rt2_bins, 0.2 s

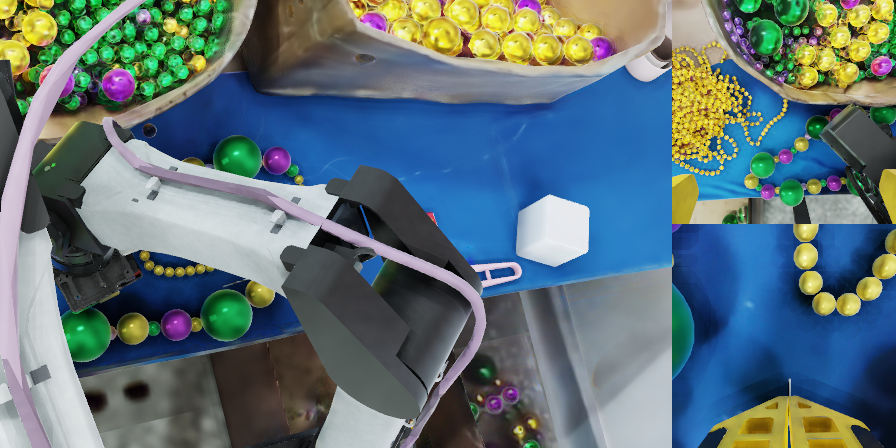R 241 30 12, 6 -23 -97, -96 -27 1, 0. L 271 195 306, 45 0 -89, 1 -100 1, 94. Camera 24 202 865, 22 -44 -87, -25 -89 39

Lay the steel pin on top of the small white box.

0 127 124 144 128 128 128 254 128 128 128 128 128 128 0
